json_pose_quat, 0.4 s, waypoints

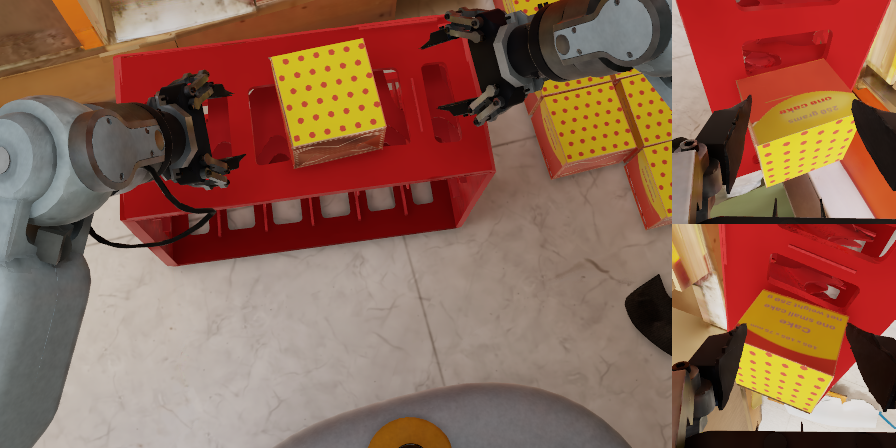R 485 -117 396, 30 45 -84, -93 -6 -37, 62. L 484 102 394, 30 -44 -84, 93 -6 36, 61. Camera 162 73 1227, 23 -6 -97, -24 -97 0
{"right": {"position": [0.485, -0.117, 0.396], "rotation": [0.280, -0.728, 0.625, 0.034], "gripper": 0.062}, "left": {"position": [0.484, 0.102, 0.394], "rotation": [0.277, 0.728, 0.627, -0.032], "gripper": 0.061}}

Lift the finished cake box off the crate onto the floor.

{"right": {"position": [0.492, -0.110, 0.395], "rotation": [0.283, -0.711, 0.642, 0.050]}, "left": {"position": [0.490, 0.095, 0.393], "rotation": [0.279, 0.710, 0.644, -0.049]}}
